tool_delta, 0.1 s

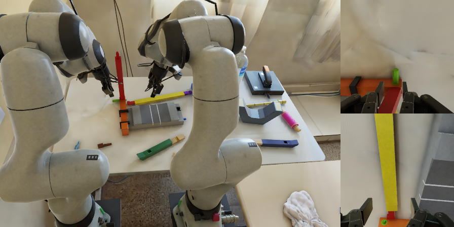R -40 847 913, -29 95 -10, 30 -1 -95, 65. L -236 843 888, 25 97 4, -19 1 98, 34. Camera 922, 5 74 67, 100 -7 0

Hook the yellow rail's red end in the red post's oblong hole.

R510493500501506498499 L500501501500500500501
